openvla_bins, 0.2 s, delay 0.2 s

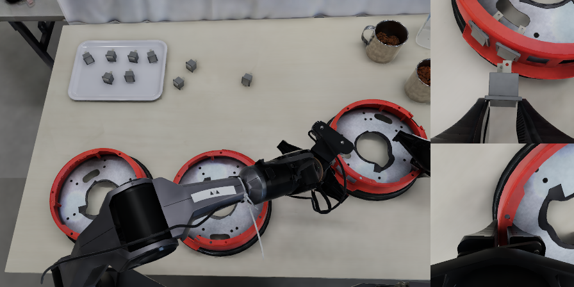R 445 58 809, 7 41 91, -74 -59 33, 9. L 217 54 788, 39 3 92, 69 65 -32, 23. Camera 853, -7 -38 -92

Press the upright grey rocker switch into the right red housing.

128 128 128 128 128 128 0 132 135 132 129 128 129 43
